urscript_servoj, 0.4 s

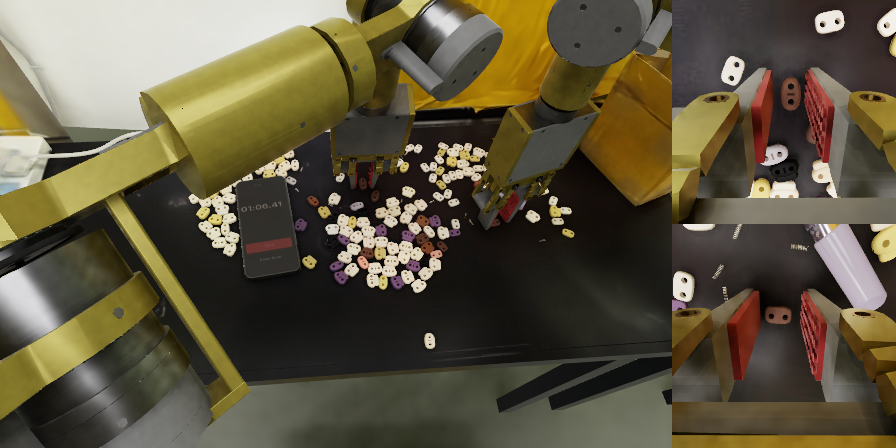R joints -34 110 -148 41 38 -91 -146, 536 -120 18, -3 -2 -100, 30 -95 1, 24. L joints -145 -114 149 -35 -28 77 -53, 607 67 18, 21 -4 -98, -2 -100 4, 19. Camera 207 141 559, 51 -5 -86, -5 -100 2
servoj([-0.5937, 1.9193, -2.5877, 0.7082, 0.6613, -1.5890, -2.5566]) # right
rq_move(180) # right
servoj([-2.5383, -1.9943, 2.6071, -0.6168, -0.4856, 1.3471, -0.9268]) # left
rq_move(197) # left

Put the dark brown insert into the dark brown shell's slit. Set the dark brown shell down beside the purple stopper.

servoj([-0.5852, 1.9329, -2.5790, 0.6687, 0.6582, -1.5719, -2.5059]) # right
rq_move(177) # right
rq_move(193) # left
